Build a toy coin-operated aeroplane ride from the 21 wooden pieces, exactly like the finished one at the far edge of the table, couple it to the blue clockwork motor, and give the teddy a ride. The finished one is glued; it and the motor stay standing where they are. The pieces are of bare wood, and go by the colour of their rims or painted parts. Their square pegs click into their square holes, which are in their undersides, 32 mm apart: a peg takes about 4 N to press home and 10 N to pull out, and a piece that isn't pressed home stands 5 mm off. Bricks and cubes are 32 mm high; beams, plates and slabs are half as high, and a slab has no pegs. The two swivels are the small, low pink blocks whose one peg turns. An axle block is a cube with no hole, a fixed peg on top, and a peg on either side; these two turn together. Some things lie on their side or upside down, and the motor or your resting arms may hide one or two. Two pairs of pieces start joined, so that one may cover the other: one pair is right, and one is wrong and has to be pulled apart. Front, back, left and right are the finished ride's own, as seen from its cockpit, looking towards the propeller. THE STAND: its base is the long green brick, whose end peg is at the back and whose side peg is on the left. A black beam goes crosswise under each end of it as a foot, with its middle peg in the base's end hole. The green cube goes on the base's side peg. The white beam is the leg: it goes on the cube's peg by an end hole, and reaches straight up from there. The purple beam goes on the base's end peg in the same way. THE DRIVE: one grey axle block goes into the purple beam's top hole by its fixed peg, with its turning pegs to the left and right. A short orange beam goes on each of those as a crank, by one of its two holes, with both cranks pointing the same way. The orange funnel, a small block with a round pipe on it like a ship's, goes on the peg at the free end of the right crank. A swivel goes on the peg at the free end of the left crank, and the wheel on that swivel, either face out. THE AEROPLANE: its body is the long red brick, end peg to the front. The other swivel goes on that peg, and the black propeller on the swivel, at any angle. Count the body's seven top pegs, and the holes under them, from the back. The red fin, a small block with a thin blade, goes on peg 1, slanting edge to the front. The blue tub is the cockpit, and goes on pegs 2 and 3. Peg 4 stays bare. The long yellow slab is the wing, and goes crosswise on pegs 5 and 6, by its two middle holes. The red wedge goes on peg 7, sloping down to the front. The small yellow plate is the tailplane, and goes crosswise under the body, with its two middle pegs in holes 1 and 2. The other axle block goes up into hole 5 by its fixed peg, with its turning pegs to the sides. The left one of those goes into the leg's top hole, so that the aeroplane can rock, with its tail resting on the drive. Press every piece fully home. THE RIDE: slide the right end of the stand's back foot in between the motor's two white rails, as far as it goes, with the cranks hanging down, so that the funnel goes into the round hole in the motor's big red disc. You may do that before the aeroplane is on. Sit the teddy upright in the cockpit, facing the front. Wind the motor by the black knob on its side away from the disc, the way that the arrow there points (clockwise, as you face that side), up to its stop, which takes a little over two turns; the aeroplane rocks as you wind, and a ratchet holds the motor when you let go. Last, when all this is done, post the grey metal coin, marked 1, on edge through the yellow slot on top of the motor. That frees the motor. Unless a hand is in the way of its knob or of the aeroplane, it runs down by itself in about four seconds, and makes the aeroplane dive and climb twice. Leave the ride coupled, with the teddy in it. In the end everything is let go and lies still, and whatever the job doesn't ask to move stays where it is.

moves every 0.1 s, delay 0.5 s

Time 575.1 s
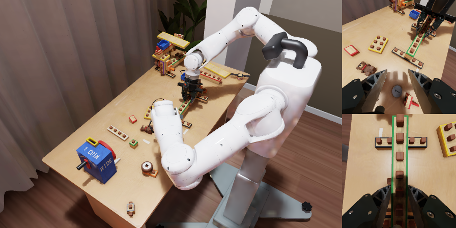C545 R521744519491597480413502549031e588631537 L493730473505580560600491504048e504658360

R499503500
R499504501
R499504501
R499502500
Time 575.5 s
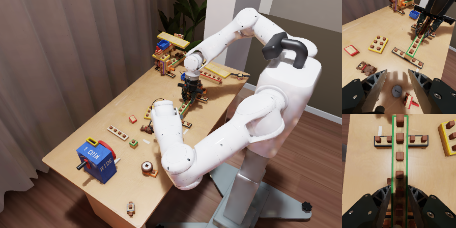C545 R521745519491597480413502549031e588631536 L493730473505580560600491504048e504658360

hold
hold
hold
R502501499501502500490
